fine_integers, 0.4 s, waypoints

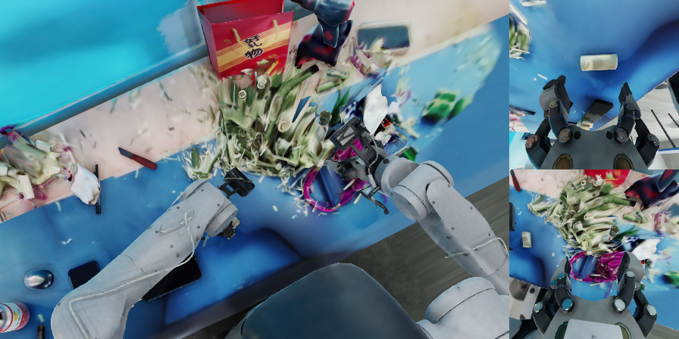R 388 -289 177, 69 19 -70, 26 -97 0, 90. L 387 42 49, 1 0 -100, -94 -34 -1, 87. Camera 210 28 1276, 20 -10 -97, -46 -89 0
38798,-28934,17692,-27789,-3682,-11685,8962,38654,4173,4900,-25708,18035,-128,8742

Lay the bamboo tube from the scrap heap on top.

38812,-28920,17713,-27797,-3670,-11688,9004,38932,1570,4364,-26035,17534,-155,8860
